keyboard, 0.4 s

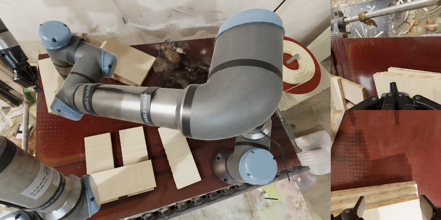R -307 647 315, -19 98 -2, 15 1 -99, 88. L -456 633 297, 25 81 -53, -12 57 81, 0. Camera 747, 10 93 34, 99 -11 0

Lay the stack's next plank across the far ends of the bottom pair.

R> a12 r1 w20 q4 L> a12 r2 w11 q4
